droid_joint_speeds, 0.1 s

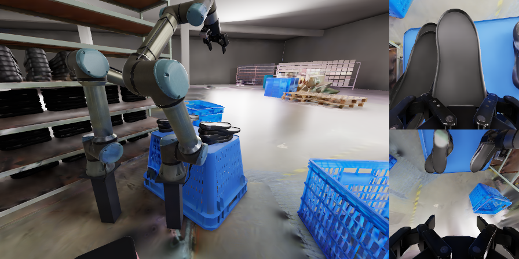R joints -110 -59 -79 -89 90 17, 254 -461 1052, 65 -23 -72, 52 83 20, 88. L joints -121 -90 -110 -56 87 -168, 379 -179 608, 19 -18 -96, -68 -74 1, 84. Camera -783 -431 920, 94 10 -32, 10 -99 -1

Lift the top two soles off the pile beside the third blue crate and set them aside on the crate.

[0.00, 0.00, 0.00, 0.00, 0.00, 0.00, 0.00, 0.04, 0.01, 0.00, -0.02, 0.00, 0.02, 0.44]
